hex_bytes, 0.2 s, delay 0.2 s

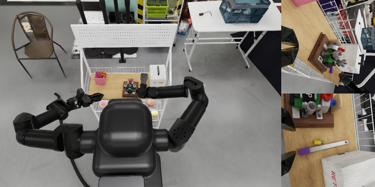R 38 1163 685, 3 86 50, 100 2 -8, 42. L -279 1156 641, 74 42 53, 58 0 -81, 0. Camera 1268, 2 87 50, 100 -2 0

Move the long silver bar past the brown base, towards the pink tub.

7F885F86B8378357818CA800800800800800800FFF
